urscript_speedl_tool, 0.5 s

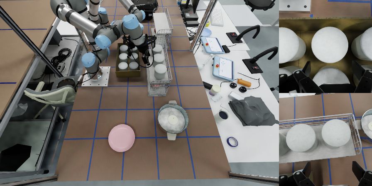R 66 672 651, 37 93 -3, -7 0 -100, 87. L -123 900 957, -38 93 -2, -3 0 100, 87. Camera 1008, -1 87 49, 100 1 0

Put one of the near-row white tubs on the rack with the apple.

speedl(in_tool([0.000, 0.000, 0.000, 0.00, 0.00, 0.00]), a=5) # right
rq_move(0) # right
speedl(in_tool([0.002, -0.001, 0.038, 0.00, 0.00, 0.00]), a=5) # left
rq_move(2) # left
